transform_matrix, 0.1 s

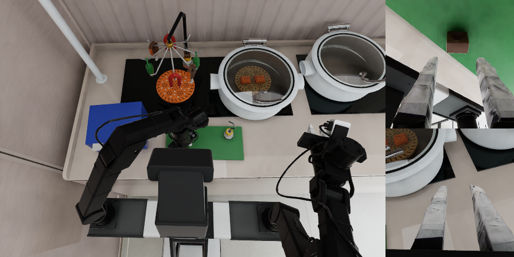R 262 -404 241, 87 -24 -42, -26 -96 0, 28. L 236 18 65, -6 -6 -100, 72 -69 0, 42. Camera 9 -31 844, 37 2 -93, 3 -100 -1
right matrix: 0.409 -0.265 0.873 0.262 -0.107 -0.964 -0.242 -0.404 0.906 0.005 -0.423 0.241; gripper: 0.028
left matrix: 0.692 0.720 -0.064 0.236 0.717 -0.694 -0.065 0.018 -0.091 -0.001 -0.996 0.065; gripper: 0.042

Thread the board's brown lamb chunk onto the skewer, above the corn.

right matrix: 0.409 -0.264 0.873 0.262 -0.107 -0.964 -0.242 -0.405 0.906 0.005 -0.423 0.241
left matrix: 0.691 0.720 -0.065 0.236 0.718 -0.694 -0.063 0.018 -0.091 -0.003 -0.996 0.065
